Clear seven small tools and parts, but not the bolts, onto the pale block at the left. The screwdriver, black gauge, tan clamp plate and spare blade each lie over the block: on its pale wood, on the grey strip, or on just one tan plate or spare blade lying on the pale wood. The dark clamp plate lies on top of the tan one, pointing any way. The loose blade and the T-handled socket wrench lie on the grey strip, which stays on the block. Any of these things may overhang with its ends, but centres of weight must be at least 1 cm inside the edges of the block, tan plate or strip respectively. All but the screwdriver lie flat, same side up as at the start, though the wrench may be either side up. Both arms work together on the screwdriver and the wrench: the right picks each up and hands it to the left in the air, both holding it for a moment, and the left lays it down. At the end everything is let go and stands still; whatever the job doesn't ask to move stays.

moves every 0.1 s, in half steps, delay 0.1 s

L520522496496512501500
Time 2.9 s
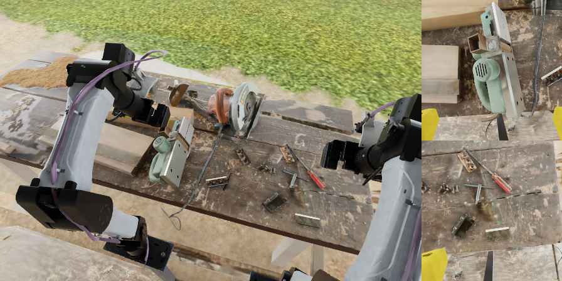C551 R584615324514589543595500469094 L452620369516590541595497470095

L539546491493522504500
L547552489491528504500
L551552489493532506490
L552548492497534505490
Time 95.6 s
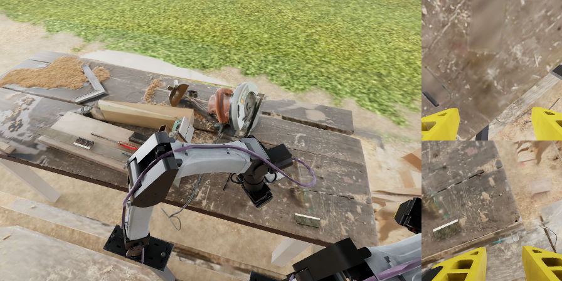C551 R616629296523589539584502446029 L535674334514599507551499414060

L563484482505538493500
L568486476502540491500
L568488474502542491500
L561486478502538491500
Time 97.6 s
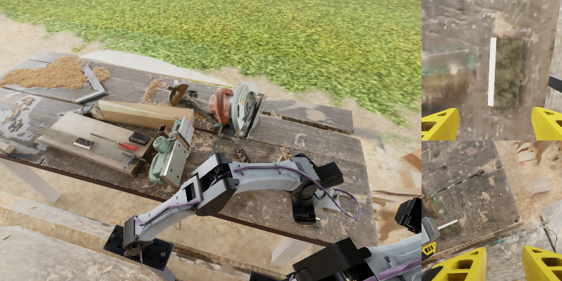C551 R616629296523589539584502446029 L579684323530595495485500401060

L497480486497512503500
L491478486497510503500
L487476489497508503500
L487476489497506503500
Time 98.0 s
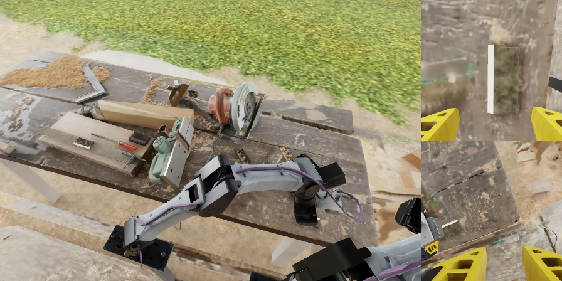C551 R616629296523589539584502446029 L580685323530595495483500401060

L487476489497506503500
L487476489497506503500
L490476490497506503500
L494476493
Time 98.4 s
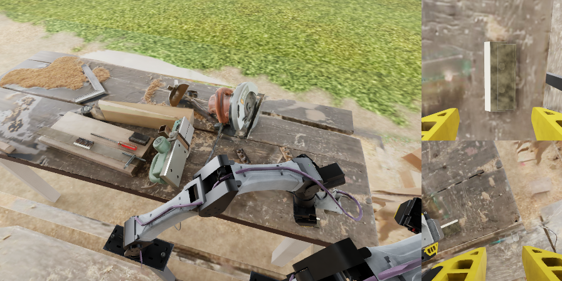C551 R616629296523589539584502446029 L579685322528596493481499402060

L499478496
L498486498
L498492498
L500490500
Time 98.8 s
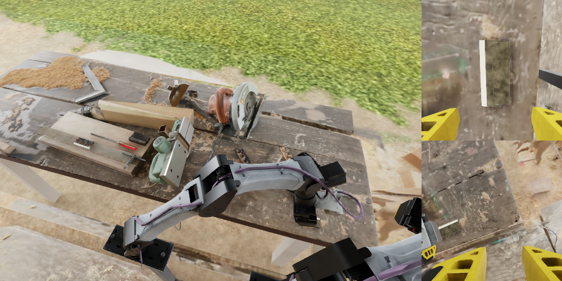C551 R616629296523589539584502446029 L579683321527596492480497402060

L502490502
L502490502
L502490502
L502492502
L502492502
L502492502
L502494502
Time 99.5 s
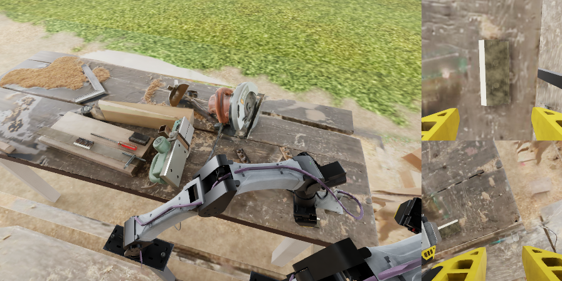C551 R616629296523589539584502446029 L579682321528596492480497402060

hold
hold
hold
L516522498
L528540496501498496500
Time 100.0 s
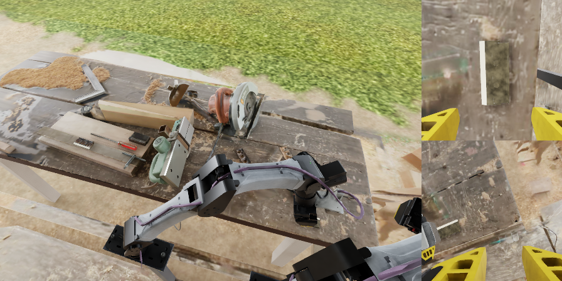C551 R616629296523589539584502446029 L579682321528596492480498402060

L534554494
L525566494
L516582496
L510584500499498506500
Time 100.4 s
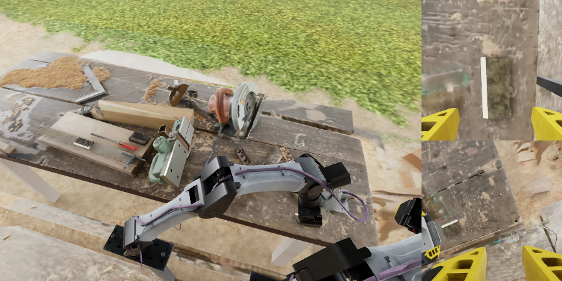C551 R616629296523589539584502446029 L583683320533594492479499402060

L511578502
L506576501499498506500
L502580500500498508500
L498582498498498511500
